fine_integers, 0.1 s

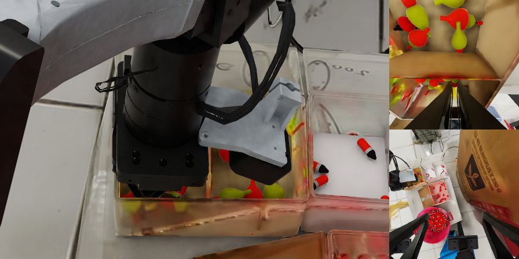R 279 -181 306, 45 -2 -89, -1 -100 1, 98. L 412 123 31, -4 9 -100, -94 -34 1, 11. Camera 0 -3 703, 57 13 -81, 30 -95 6
27863,-18107,30588,30389,-132,7287,9820,41197,12269,3142,-25257,17811,1244,1117

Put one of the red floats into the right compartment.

27860,-18110,30593,30389,-133,7288,9820,41150,12394,2091,-25272,17828,1409,2600
